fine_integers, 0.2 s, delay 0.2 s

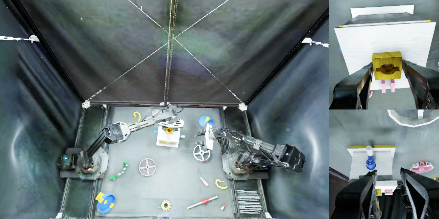R 126 -190 130, 7 56 -83, -99 10 -2, 36. L 186 -20 141, -1 0 -100, -11 -99 0, 44. Camera -230 48 1236, 46 -3 -89, 0 -100 3
12605,-18975,13045,-17760,19526,5243,3552,18646,-1952,14133,31328,-1653,-136,4356

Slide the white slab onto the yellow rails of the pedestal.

12601,-18967,13055,-17754,19529,5232,3622,19281,-1972,14133,31302,-1595,-104,3978
